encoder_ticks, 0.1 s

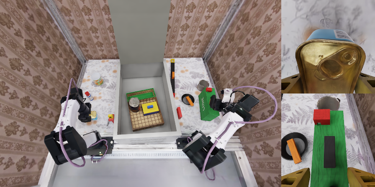R joints -53 53 47 -48 -30 -35, 214 -441 177, 70 -8 -71, -12 -99 -1, 44. L joints 17 68 46 -66 -4 -81, 166 378 82, 1 9 -100, 98 20 3, 54. Camera -108 3 845, 50 3 -87, 0 -100 -3
1444,2654,2577,1503,1701,1654,44,2241,2816,2573,1298,2003,1125,54

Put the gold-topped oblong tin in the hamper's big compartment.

1444,2654,2577,1503,1701,1654,44,2196,2772,2599,1252,1945,1169,14
